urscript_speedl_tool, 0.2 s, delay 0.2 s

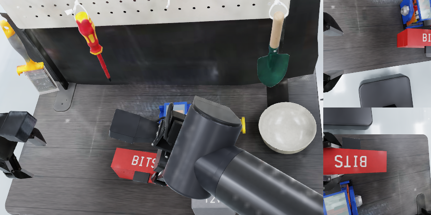R -144 734 306, -43 90 11, 24 0 97, 44. L -409 688 328, 26 96 -5, -22 0 -98, 66. Camera 856, -16 84 52, 98 19 0

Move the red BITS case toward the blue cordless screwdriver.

speedl(in_tool([-0.002, -0.007, 0.086, 0.00, 0.00, 0.00]), a=5) # right
rq_move(255) # right
speedl(in_tool([0.000, 0.000, 0.000, 0.00, 0.00, 0.00]), a=5) # left
rq_move(97) # left
